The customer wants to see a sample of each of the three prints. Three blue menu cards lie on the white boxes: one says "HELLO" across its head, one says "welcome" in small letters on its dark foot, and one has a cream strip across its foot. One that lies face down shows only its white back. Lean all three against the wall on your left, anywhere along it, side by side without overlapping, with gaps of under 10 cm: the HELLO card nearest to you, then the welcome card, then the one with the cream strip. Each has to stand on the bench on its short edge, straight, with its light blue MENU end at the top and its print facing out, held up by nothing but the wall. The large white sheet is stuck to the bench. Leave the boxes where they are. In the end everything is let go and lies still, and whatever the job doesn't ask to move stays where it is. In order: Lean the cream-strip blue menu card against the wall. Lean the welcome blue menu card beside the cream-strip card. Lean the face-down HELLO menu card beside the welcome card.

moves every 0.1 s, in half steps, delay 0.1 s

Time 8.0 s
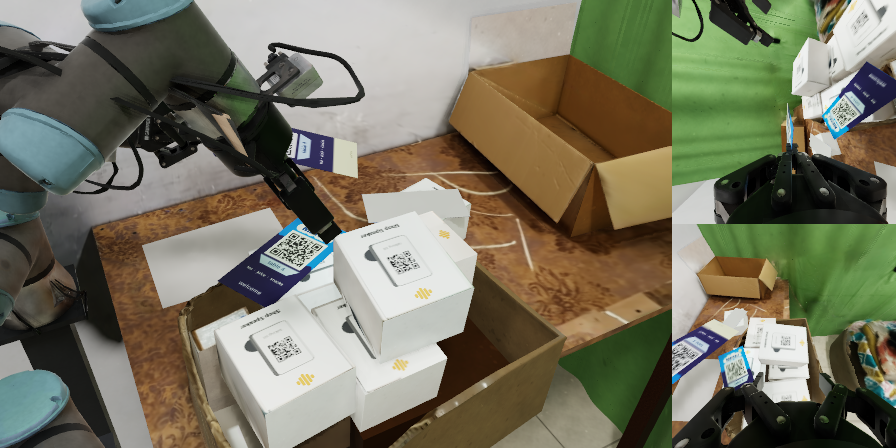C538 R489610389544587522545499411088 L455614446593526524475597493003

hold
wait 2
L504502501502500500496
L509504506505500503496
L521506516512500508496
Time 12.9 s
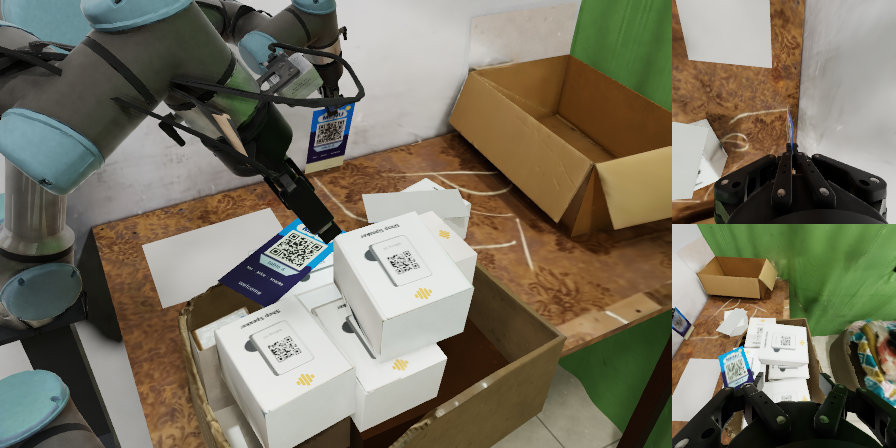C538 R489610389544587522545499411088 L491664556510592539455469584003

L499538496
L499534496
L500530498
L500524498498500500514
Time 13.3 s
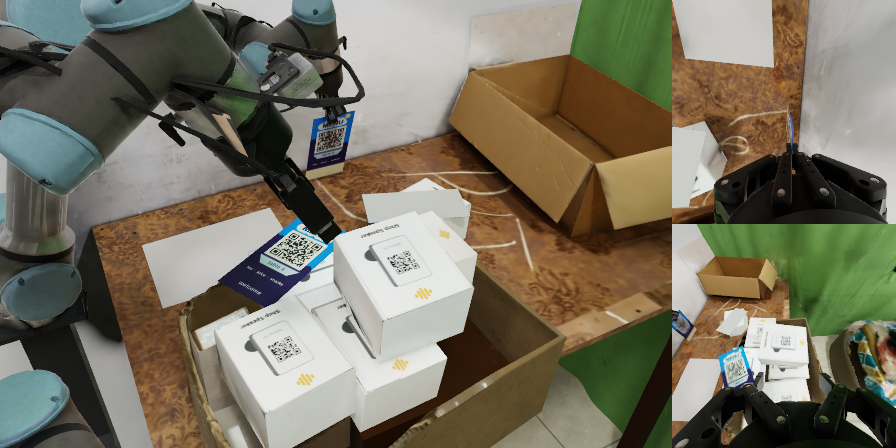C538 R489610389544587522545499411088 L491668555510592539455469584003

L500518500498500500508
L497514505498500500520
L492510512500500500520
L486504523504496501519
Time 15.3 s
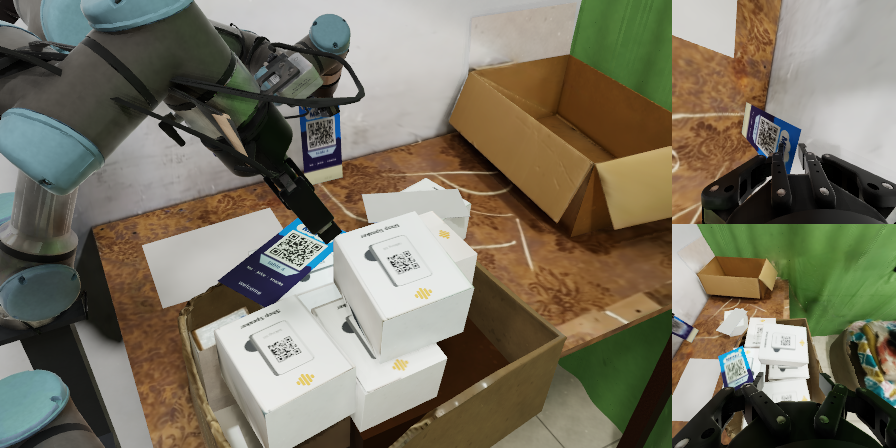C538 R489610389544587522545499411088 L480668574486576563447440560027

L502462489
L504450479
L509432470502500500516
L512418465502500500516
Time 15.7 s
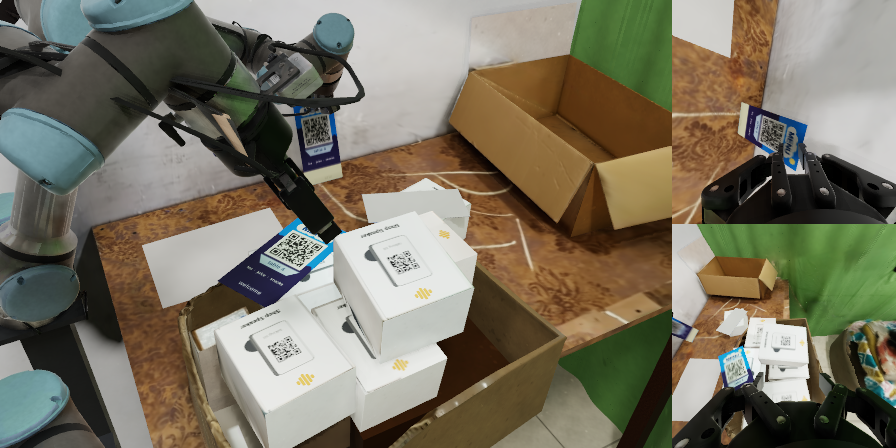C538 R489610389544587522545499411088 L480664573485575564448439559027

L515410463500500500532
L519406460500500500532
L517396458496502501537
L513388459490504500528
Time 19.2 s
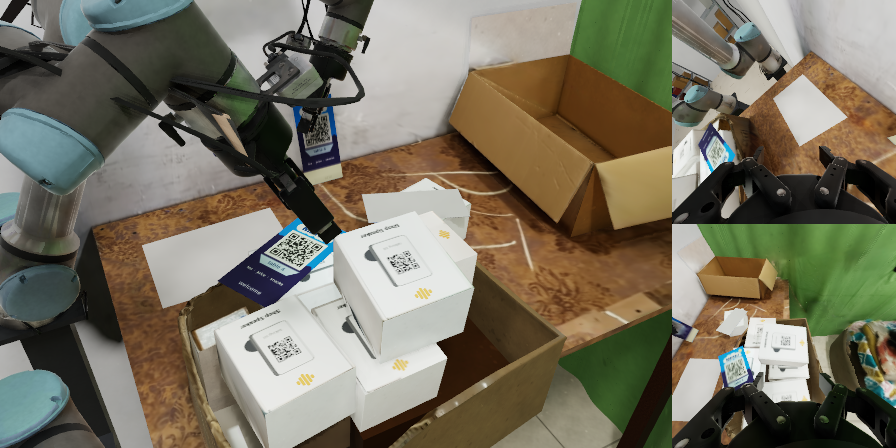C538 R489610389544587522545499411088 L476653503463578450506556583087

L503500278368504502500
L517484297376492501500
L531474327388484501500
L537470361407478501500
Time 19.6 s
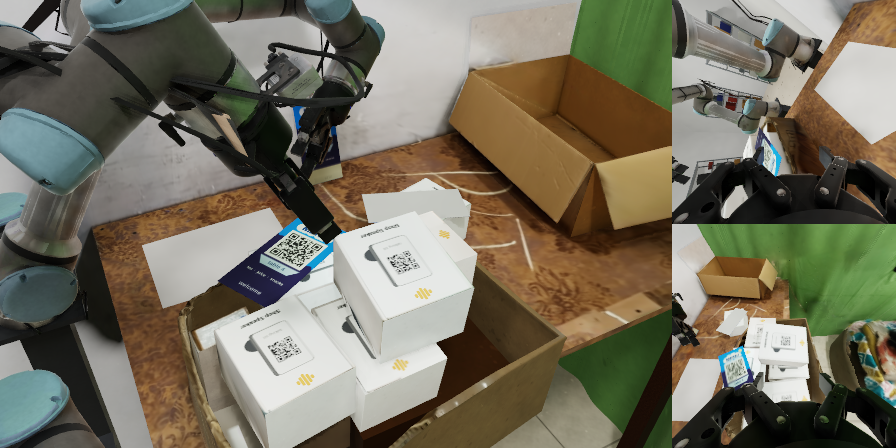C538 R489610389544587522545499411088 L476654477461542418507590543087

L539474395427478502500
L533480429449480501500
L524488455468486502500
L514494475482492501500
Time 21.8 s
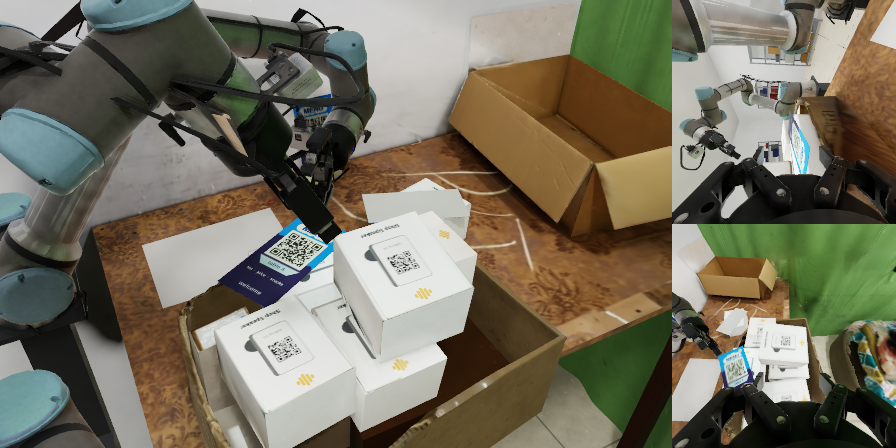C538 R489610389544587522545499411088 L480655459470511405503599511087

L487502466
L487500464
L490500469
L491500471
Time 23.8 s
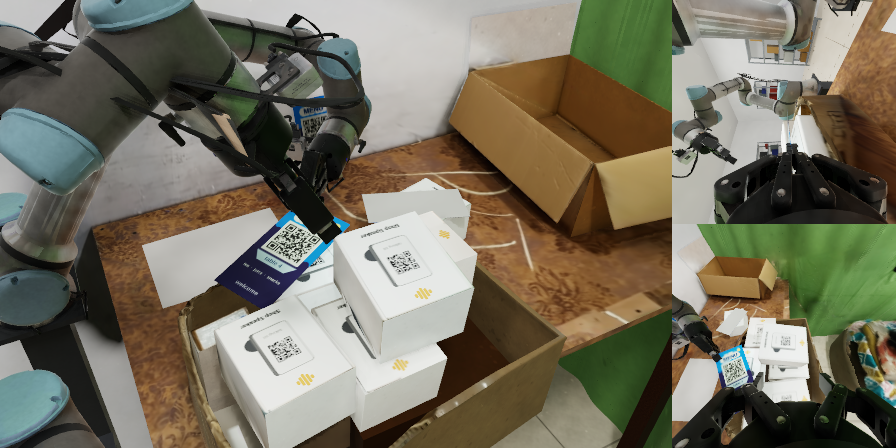C538 R489610389544587522545499411088 L477655452470512405503599511003

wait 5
L500484502
L501466506
L501432514507496497497
L500402522515492495497
L495382529531488490497
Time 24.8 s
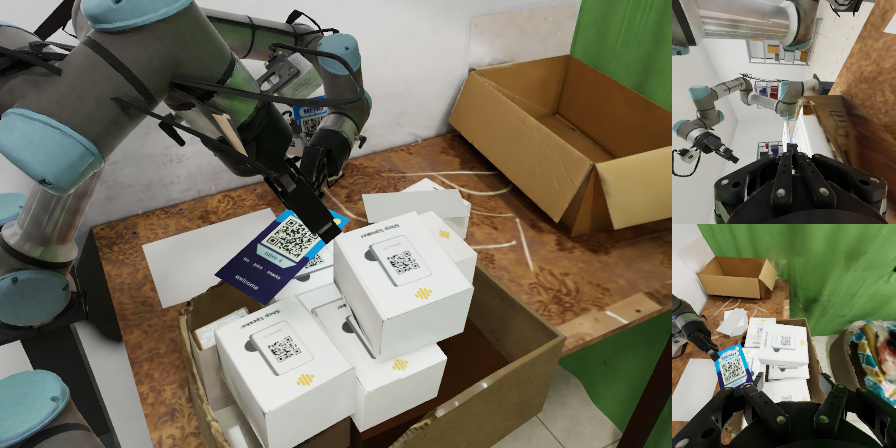C538 R489610389544587522545499411088 L477650453470513405504599513003

L492372532541482488497
L488368533550480486497
L486368535554478486497
L486370535556476483497
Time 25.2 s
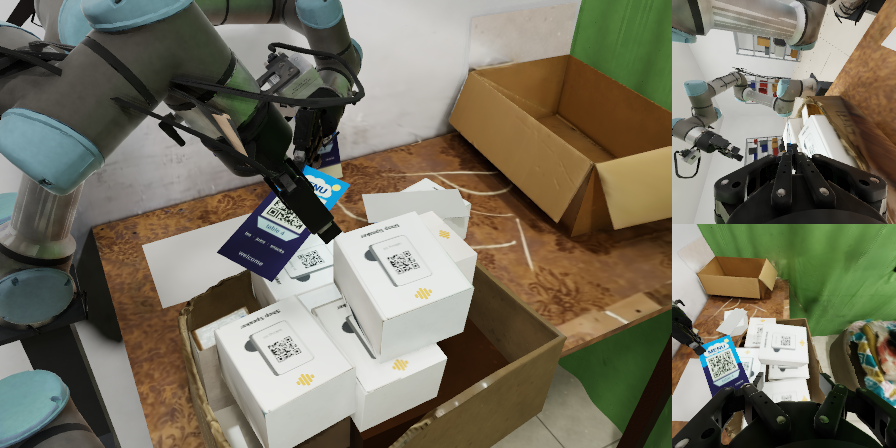C538 R489610389544587522545499411088 L477635457478530407507595530003

L484370536558476483497
L484370536558476483497
L484370536560474483497
L485370537558474483497
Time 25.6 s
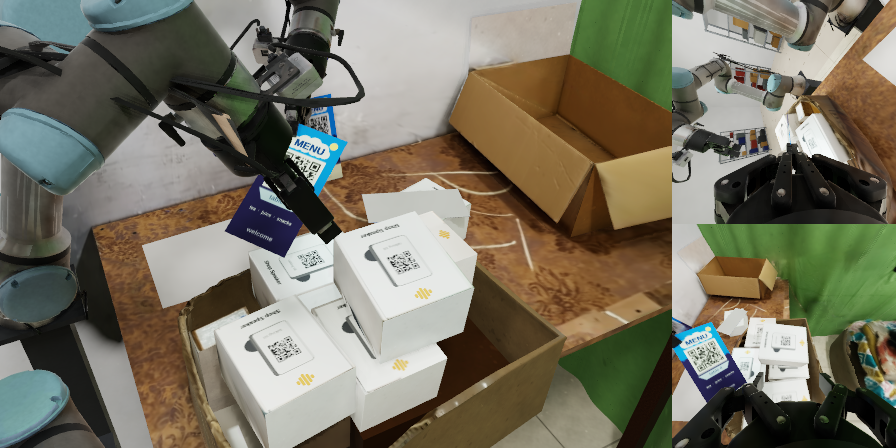C538 R489610389544587522545499411088 L475620462489553416509585552003

L485370537558474483497
L486388531550478486497
L489406527543482488497
L491434518529488492497
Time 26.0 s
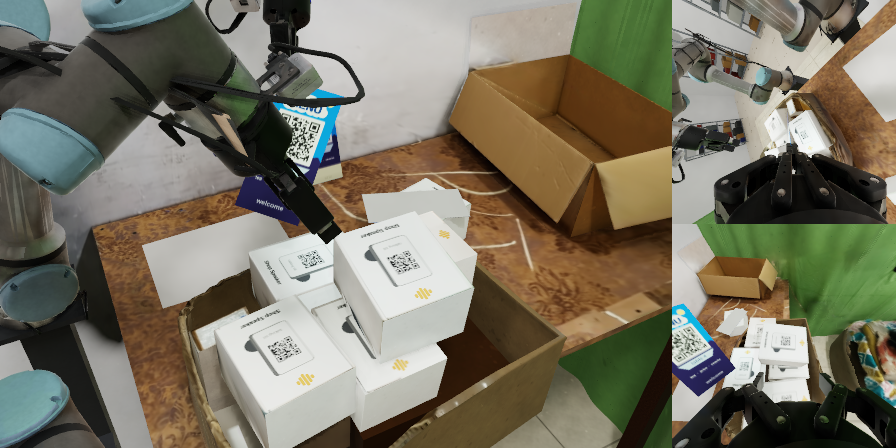C538 R489610389544587522545499411088 L473606466501571429508571570003

L494458511517492495497
L497476505509496496497
L498488502
L498492500
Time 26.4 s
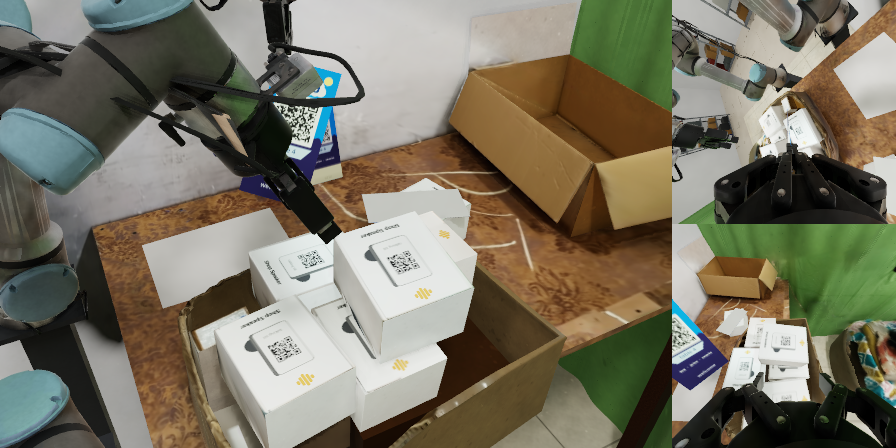C538 R489610389544587522545499411088 L473601467504575434507565575003

L500496500
hold
hold
hold
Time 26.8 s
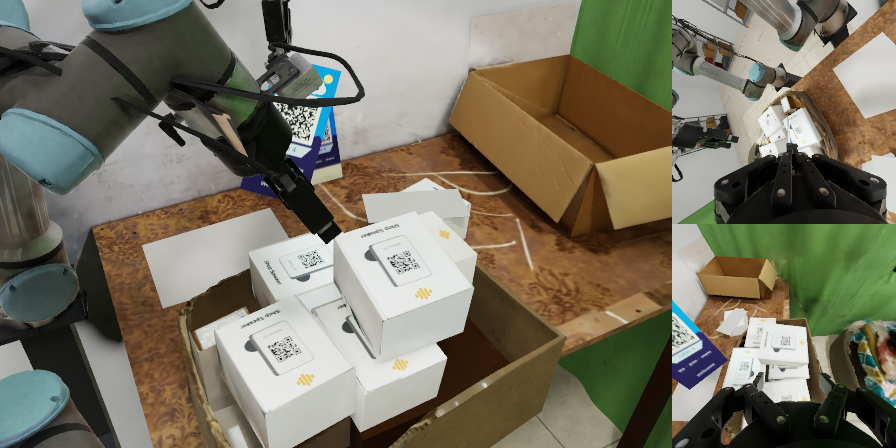C538 R489610389544587522545499411088 L473601467505576435507564576003

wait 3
L501504504
L500514512504500499497
L501530528508498500497
L503552548516496499497
L502572567522492500497
L502590587528490499497
L502608606534488498497
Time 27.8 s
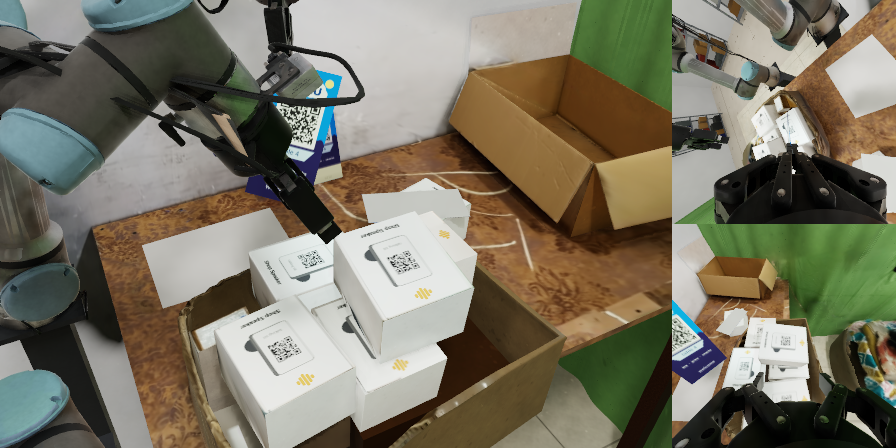C538 R489610389544587522545499411088 L473607473506580441506559581003

L498622620540484499497
L493632636544482498497
L487640645548478497497
L480642652550476497497
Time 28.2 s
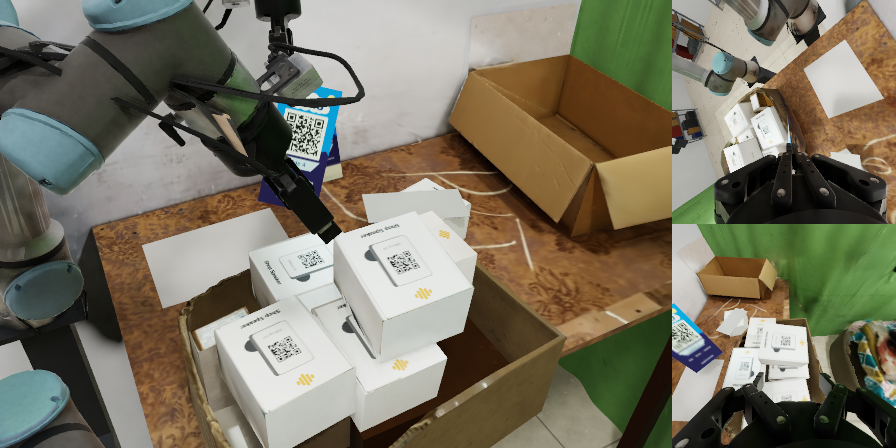C538 R489610389544587522545499411088 L473622488510589456501545590003

L473642658552472496497
L465638659554470496497
L458632656556466496497
L449624652556464496497
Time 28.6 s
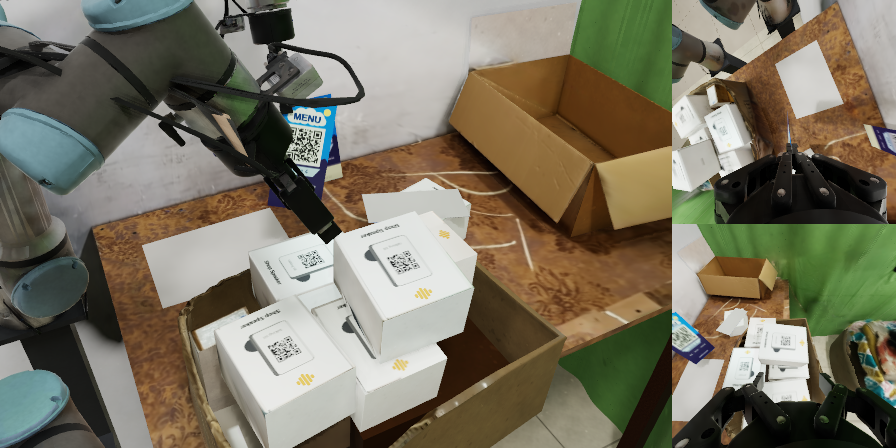C538 R489610389544587522545499411088 L470639507516596478491524597003

L441614643554464496497
L435602632552462496497
L431590621550464495497
L429576607548464495497
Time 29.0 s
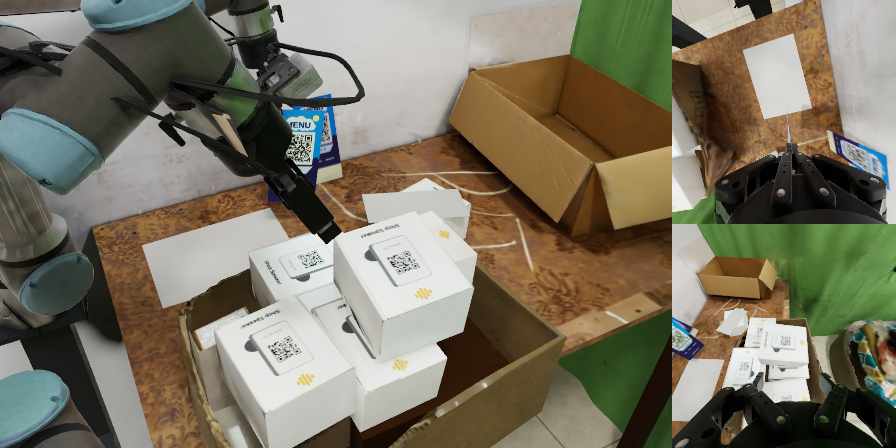C538 R489610389544587522545499411088 L463652524519598502476502597003

L428564593544466494497
L431552578538470495497
L438542562531474494497
L448532548526478495497
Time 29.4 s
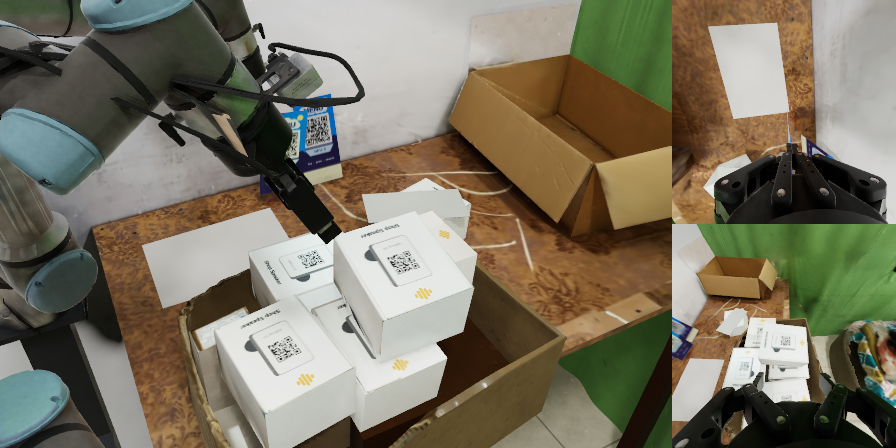C538 R489610389544587522545499411088 L455660535520595522463486592003

L462522534518484497497
L475514521512490498497
L486508511506494499497
L491504506
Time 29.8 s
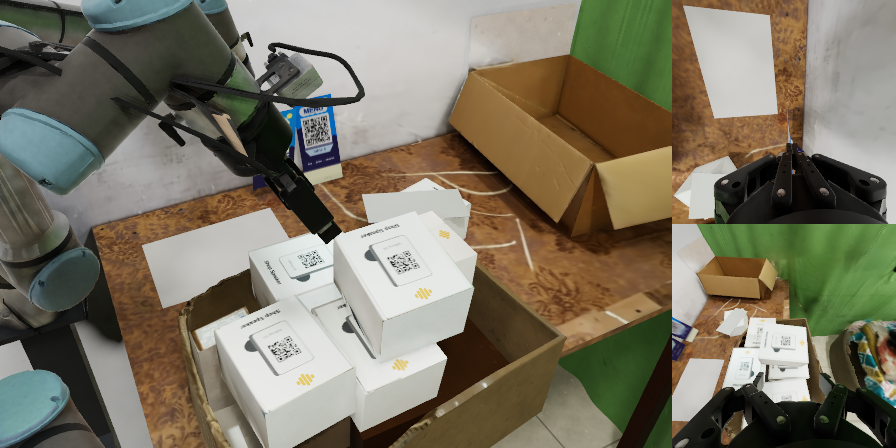C538 R489610389544587522545499411088 L451662539520593530458480588003

L494504503
L496502501
hold
hold
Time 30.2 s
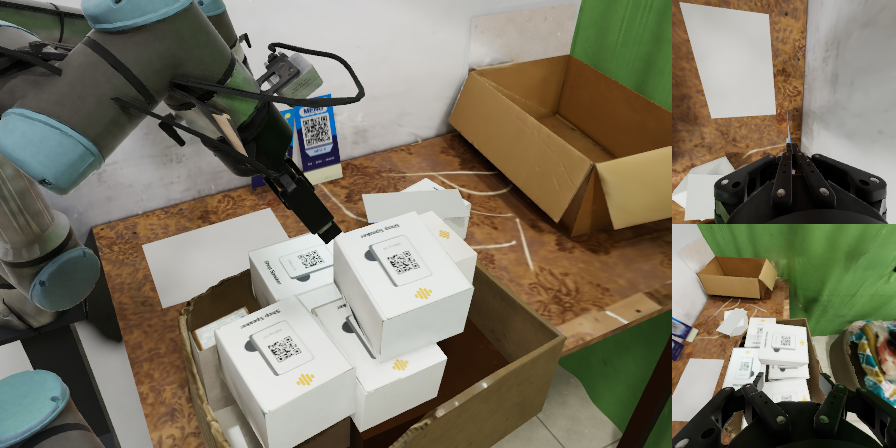C538 R489610389544587522545499411088 L450662539520593531457480588003

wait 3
L498512502
L497524505
L495530507
L496540509
L496544509
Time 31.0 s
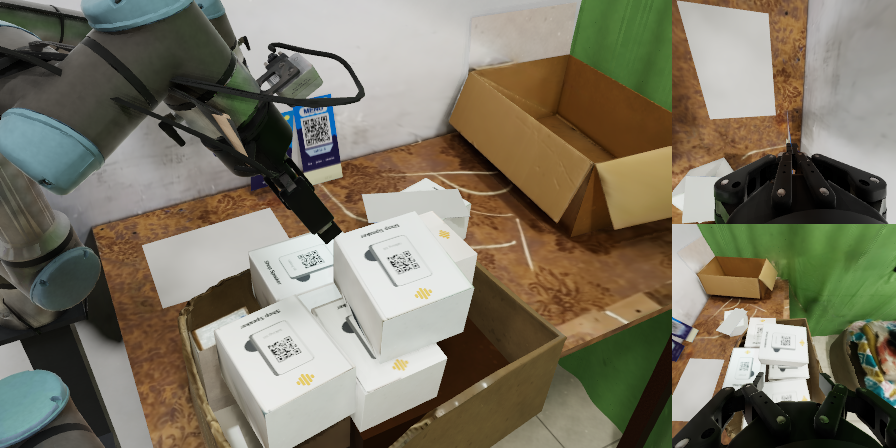C538 R489610389544587522545499411088 L450665540520593531457480588003

L497538507
L497534505
L498530502
L500524500500500500514
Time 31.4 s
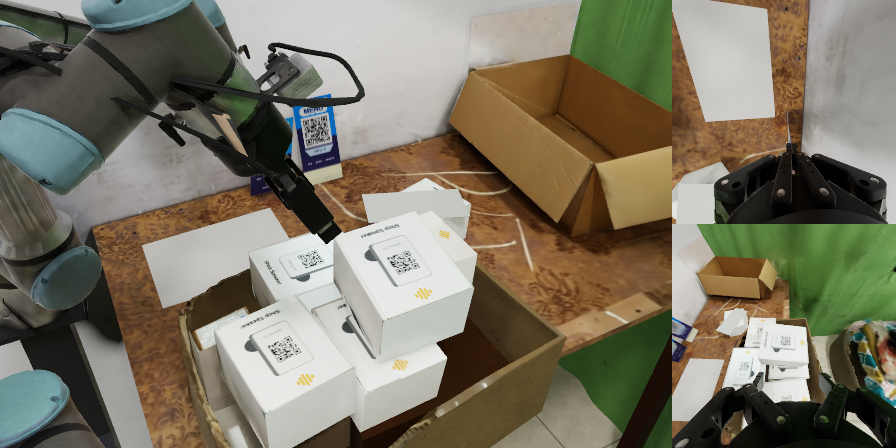C538 R489610389544587522545499411088 L449669540520593531457480588003

L500520500500500500509
L502514510500500500520
L504510520500500500520
L500504531507496503520
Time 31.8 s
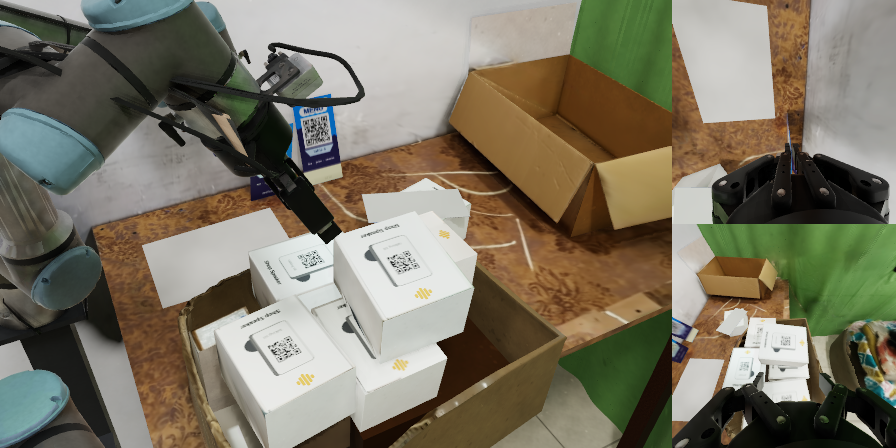C538 R489610389544587522545499411088 L449671541519593531457480588015

L495500540511492504513
L493496538513492506510
L489494541520488507500
L485494541522484510500
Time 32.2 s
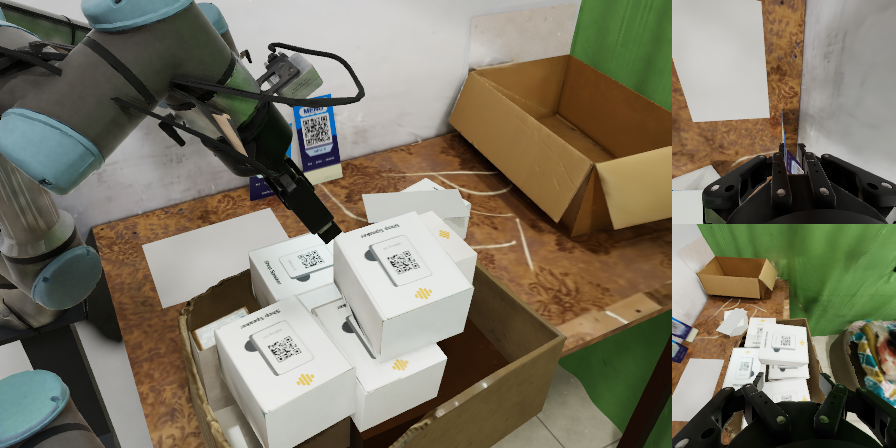C538 R489610389544587522545499411088 L448671545517592536454475585028

L483492542527482511500
L480494543529480513500
L478496543529480513500
L477498541529480513500
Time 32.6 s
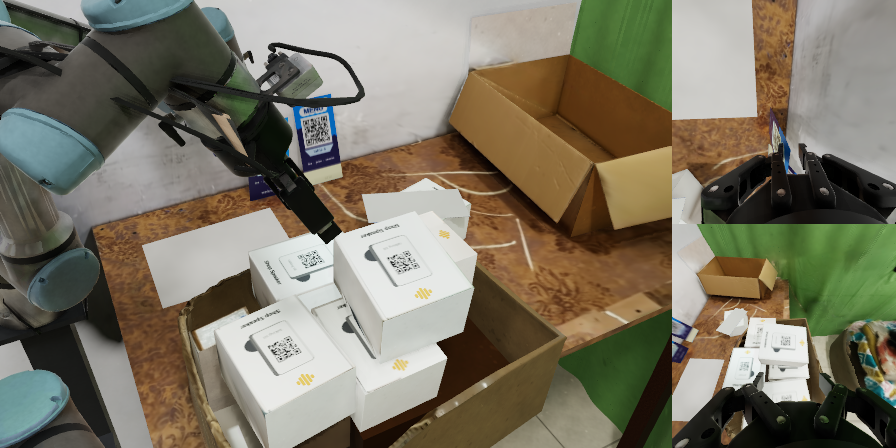C538 R489610389544587522545499411088 L446670550509588547450464578028

L478498543529480515500
L476500543529478515500
L482500534523482512500
L487490519516488509500
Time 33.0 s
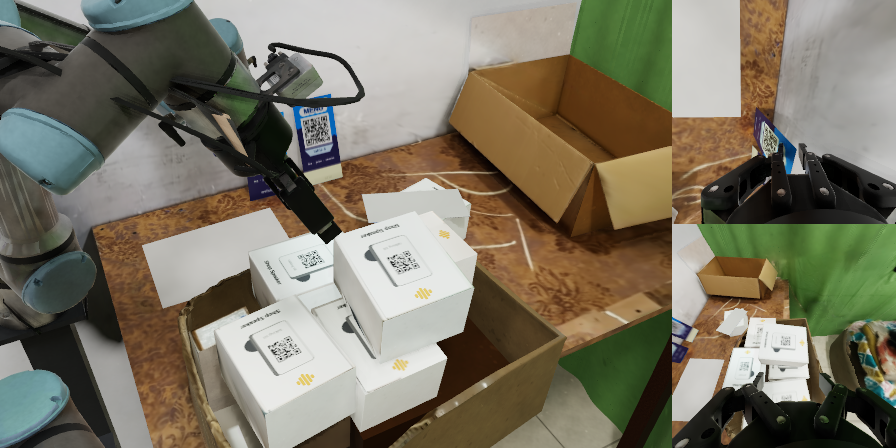C538 R489610389544587522545499411088 L443670555500582557446452569028

L495480505509492506500
L500462490505496503500
L503450481
L507432472502500500516
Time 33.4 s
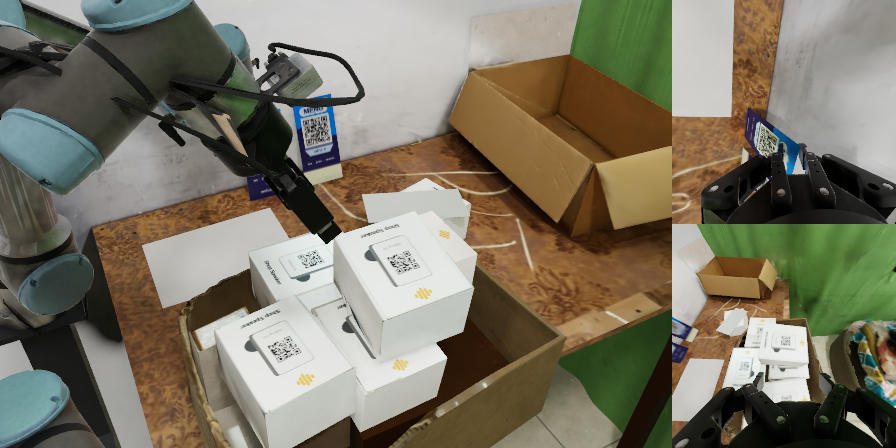C538 R489610389544587522545499411088 L442667556496580560445448565028

L512420467500500500516
L515412463500500500532
L519408460500500500532
L519414462500500500535
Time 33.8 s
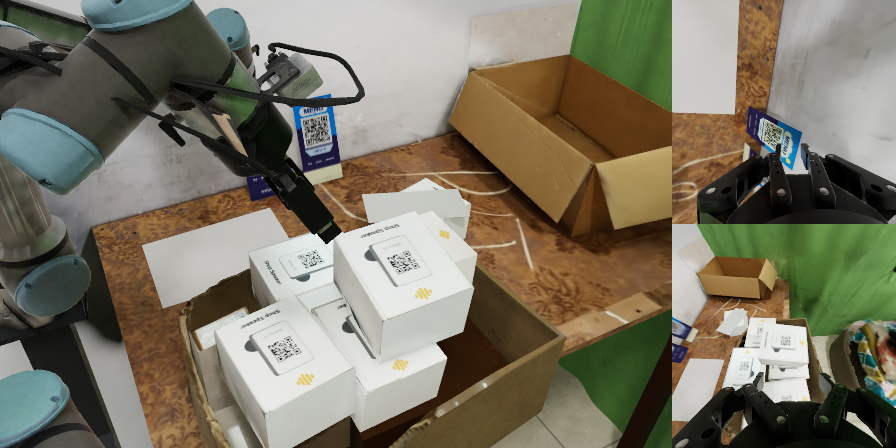C538 R489610389544587522545499411088 L444658552496580560445448565044

L518422464500500500526
L514444475500500500519
L509462482500500500510
L504478491500500500505
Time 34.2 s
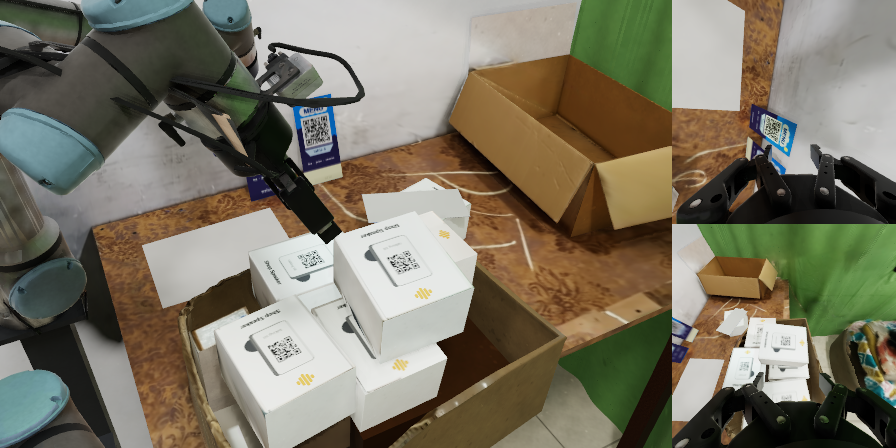C538 R489610389544587522545499411088 L446649548496580560445448565070

L503488495
L502494498
L502496500
hold
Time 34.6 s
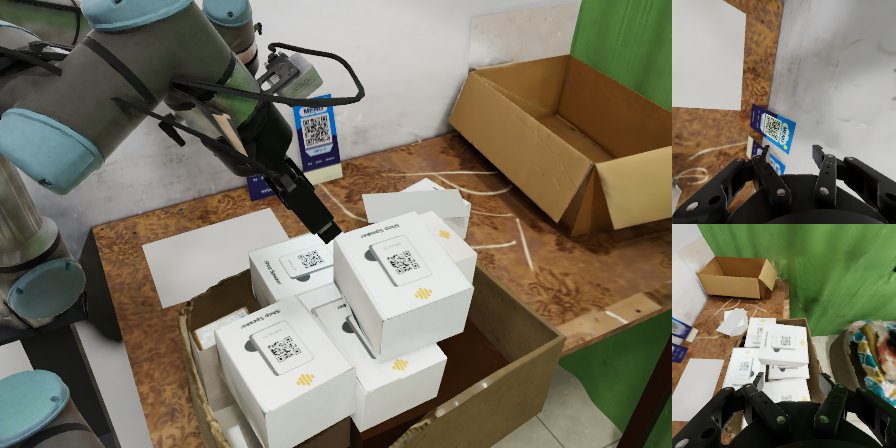C538 R489610389544587522545499411088 L446648547496580560445448565070

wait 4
L504504499500502500500
L514512499500506498500
L531522500500514498500
L549538501497524496500
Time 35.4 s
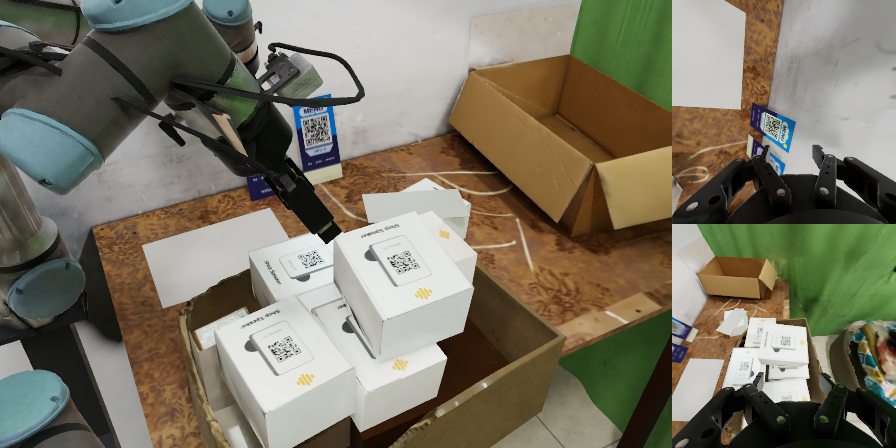C538 R489610389544587522545499411088 L447648547497580561445448566070

L569554501497534496500
L589566499497544494500
L607576494499552494500
L622584489503562493500
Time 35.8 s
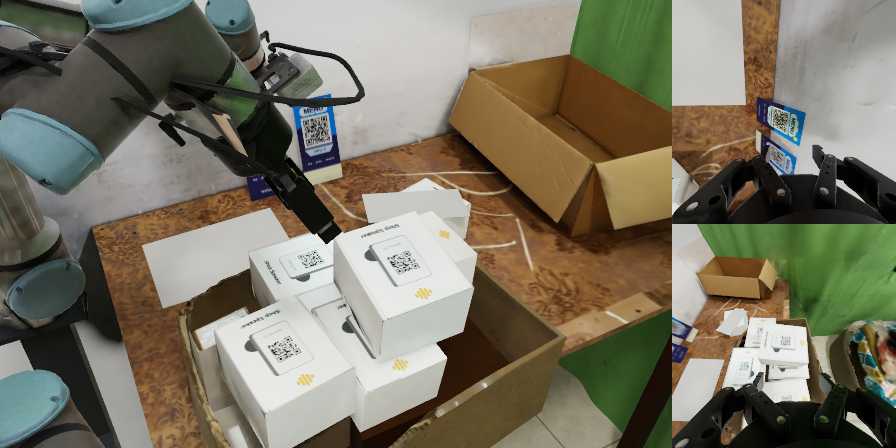C538 R489610389544587522545499411088 L456654548507580559454450573070

L633590481504570491500
L642592473510578490500
L644590463514584489500
L644588453521588490500
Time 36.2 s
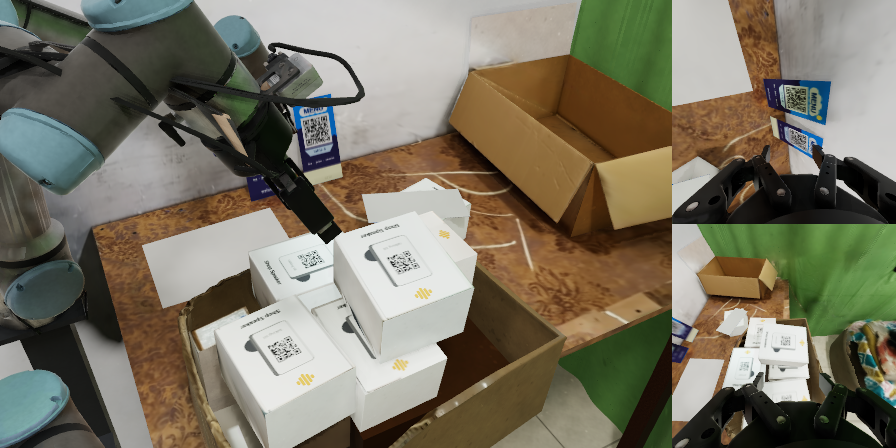C538 R489610389544587522545499411088 L472664546528578556476449583070

L639582439526592489500
L633576428532594488500
L623568416538596487500
L610560404544594486500
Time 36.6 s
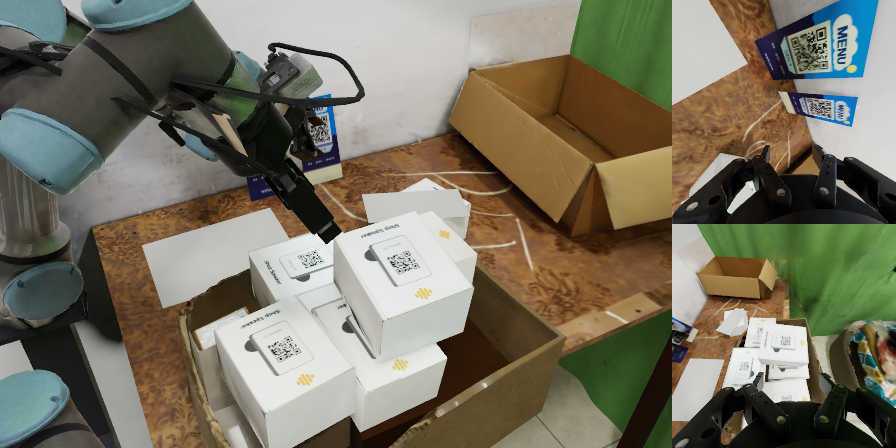C538 R489610389544587522545499411088 L489674539552570549505441580070

L596552392550592484500
L580544385554590484500
L565536378556586483500
L550528375557580481500
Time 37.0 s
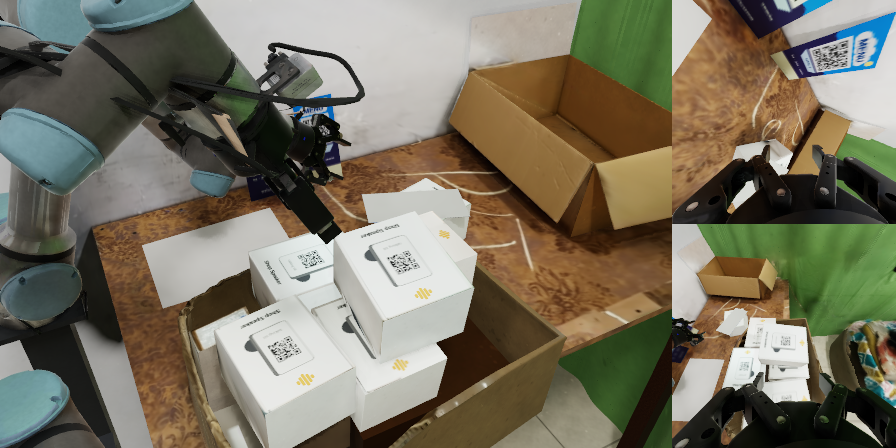C538 R489610389544587522545499411088 L500680526573557538527425560070

L536522375557574481500
L524516377556568481500
L513512386552560482500
L505508395548552485500
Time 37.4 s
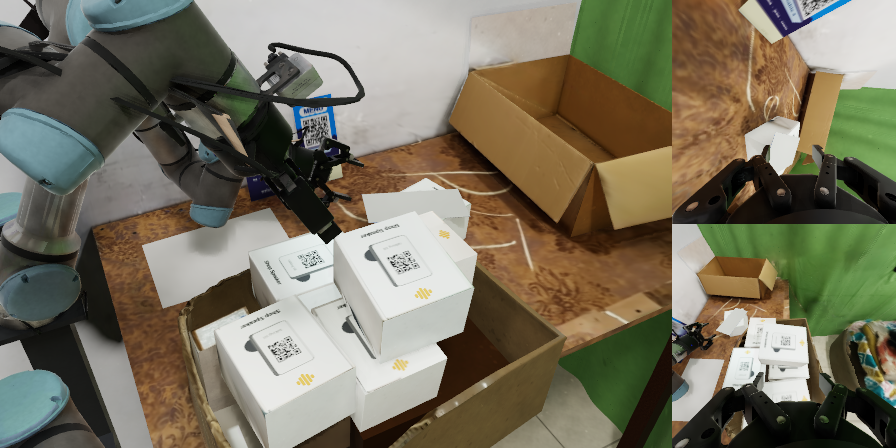C538 R489610389544587522545499411088 L505682512587543525535411531070

L499506409540544486500
L496506425532534488500
L496504444525524491500
L497504464515516495500
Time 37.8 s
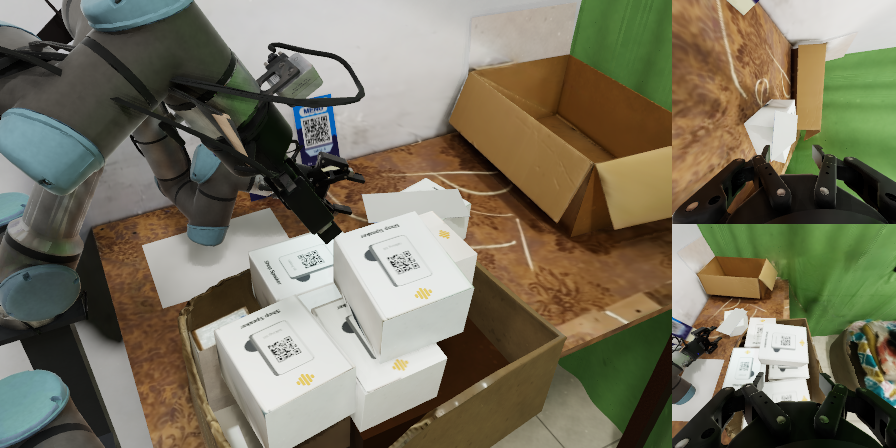C538 R489610389544587522545499411088 L505682502593534516533406510070

L498504478509508496500
L498504488504504499500
L499504494
L499504496
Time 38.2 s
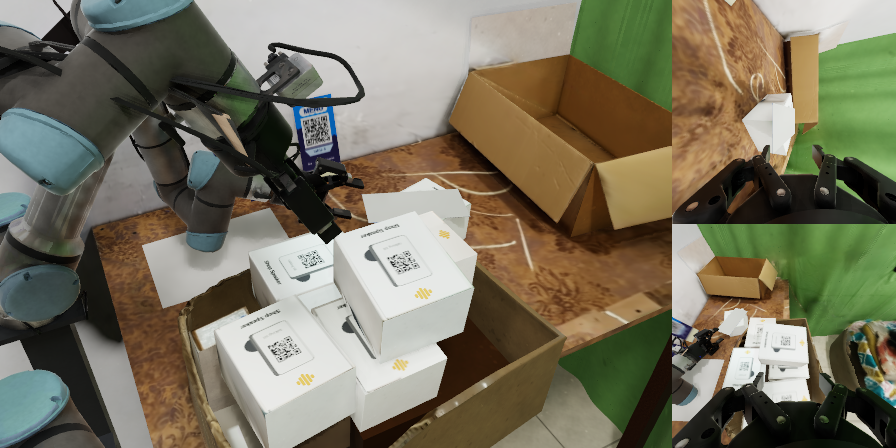C538 R489610389544587522545499411088 L505682499594532514532405505070

L499504496
L500504498
hold
hold
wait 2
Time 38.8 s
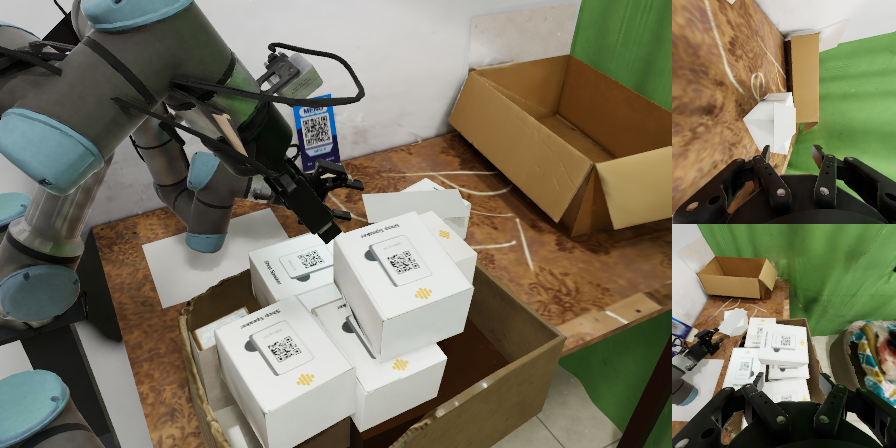C538 R489610389544587522545499411088 L505683499593533514532406505070

hold
L507506503501500496507
L515512505502500491507
L524518508502500487516
L532522508503500485516
L532524508501500486513
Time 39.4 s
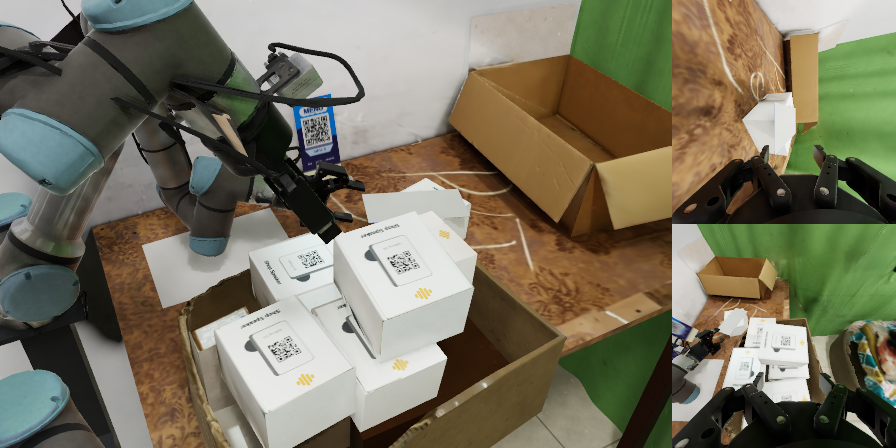C538 R489610389544587522545499411088 L507684499594530514529404504077

L536520507502500487510
L540516507500500492506
L536510506
L538506507
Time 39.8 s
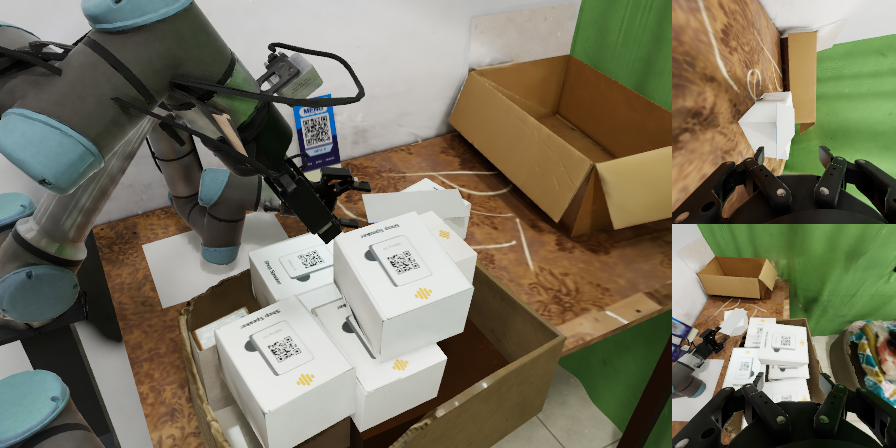C538 R489610389544587522545499411088 L511687500596525514525403504086

L540504507
L536504506
L536504506
L534502506
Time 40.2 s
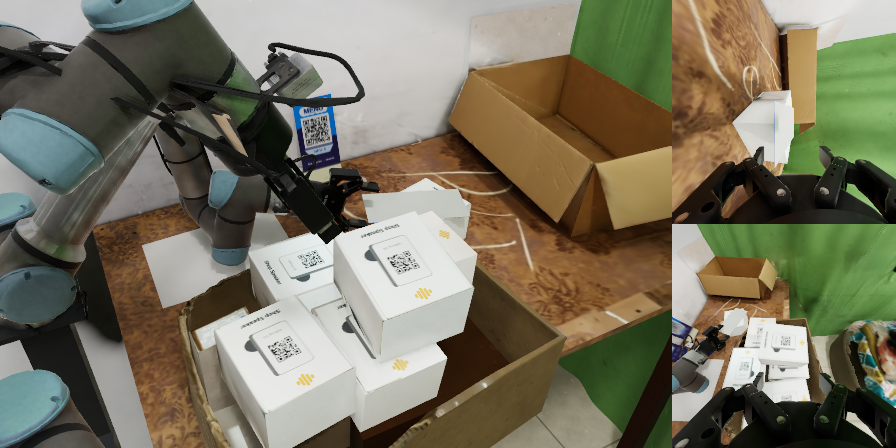C538 R489610389544587522545499411088 L515687501596525514524403504086

L525500503500500500481
L519496503500500500481
L511490502500500500463
L506484501500500500463
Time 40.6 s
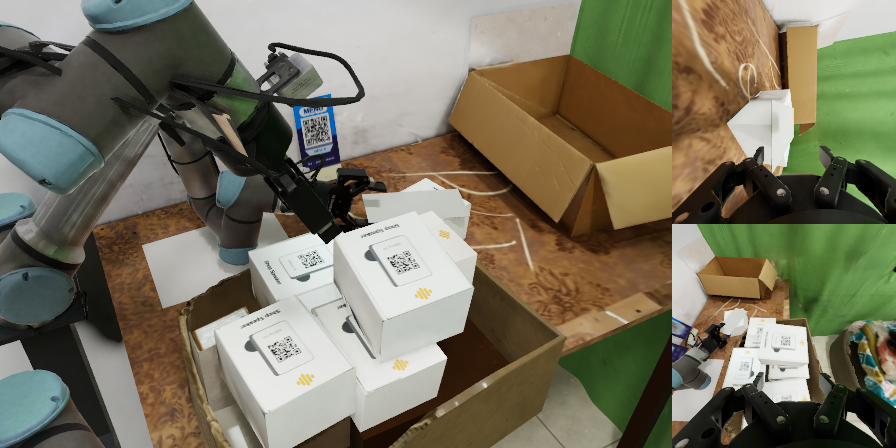C538 R489610389544587522545499411088 L518688501596525514524403504079

L502476502500500500460
L502468502502500498464
L500466502502500498460
L500466500500500498465
